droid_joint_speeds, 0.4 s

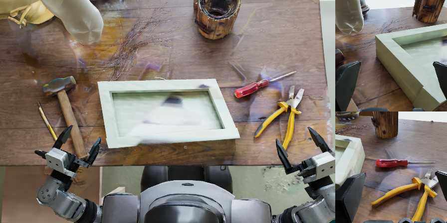R joints 14 -16 -71 -40 18 49 81, 169 -276 144, 89 35 -29, 36 -93 -1, 81. L joints 13 17 73 -39 -19 47 -83, 166 272 129, 89 -37 -26, -37 -93 5, 81. Camera 145 -1 858, 12 6 -99, 2 -100 -6

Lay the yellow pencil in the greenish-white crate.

[0.00, 0.00, 0.00, 0.00, 0.00, 0.00, 0.00, 0.00, 0.00, 0.10, -0.03, -0.15, 0.13, 0.31, 0.22, 0.60]
